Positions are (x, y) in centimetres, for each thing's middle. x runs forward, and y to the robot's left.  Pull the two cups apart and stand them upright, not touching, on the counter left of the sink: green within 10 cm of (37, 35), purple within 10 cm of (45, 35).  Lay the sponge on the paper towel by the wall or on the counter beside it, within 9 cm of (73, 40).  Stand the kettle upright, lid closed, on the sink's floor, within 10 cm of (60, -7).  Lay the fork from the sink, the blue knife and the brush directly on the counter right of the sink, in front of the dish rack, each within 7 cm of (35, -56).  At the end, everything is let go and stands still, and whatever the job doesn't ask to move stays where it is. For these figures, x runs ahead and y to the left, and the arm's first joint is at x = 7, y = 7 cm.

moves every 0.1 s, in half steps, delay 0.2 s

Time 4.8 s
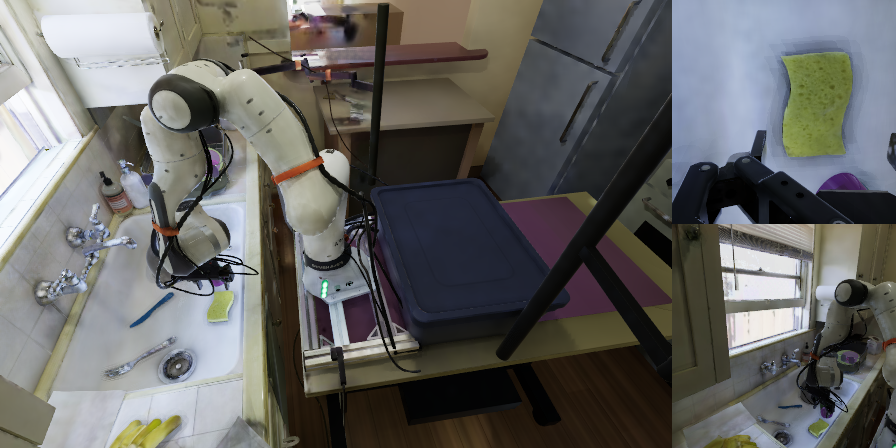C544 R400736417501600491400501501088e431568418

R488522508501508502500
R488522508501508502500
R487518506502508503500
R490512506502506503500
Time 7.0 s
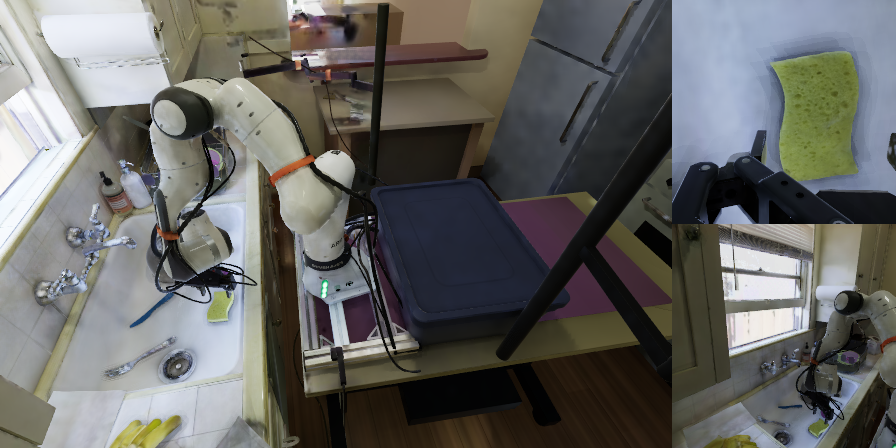C544 R399748417499599486400501509088e426580429

R496540493497496502500
R497534495497494502500
R496530498498494501500
R496526498498494501500
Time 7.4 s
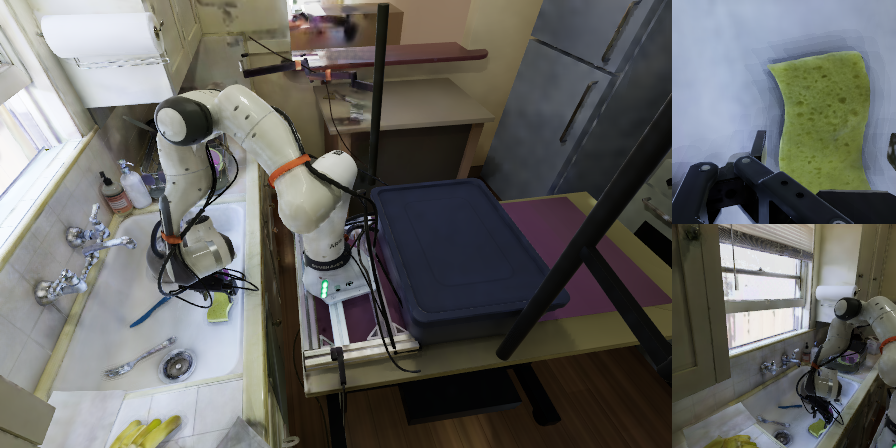C544 R399755417499599483401501510088e424588434

R499526498
R499524498498494501500
R500524500498494501500
R500522500498494501500
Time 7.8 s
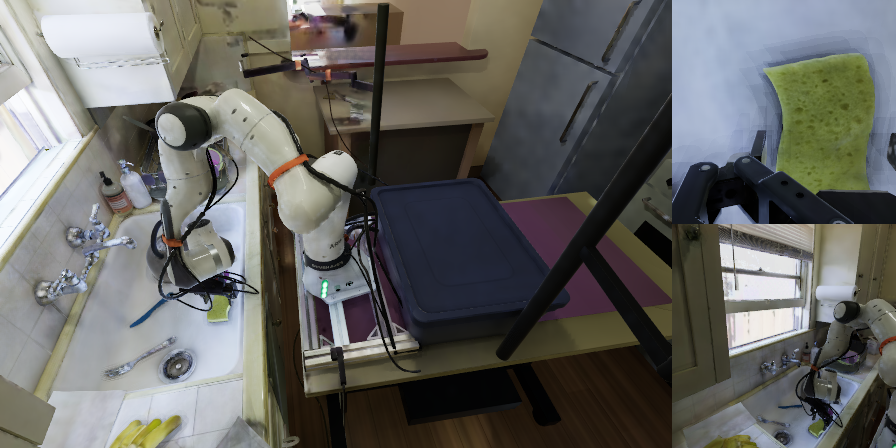C544 R398758416499599483401501510088e422591435

R501516502498494501500
R501510502498494501500
R501506502499494503500
R499502503501494502500
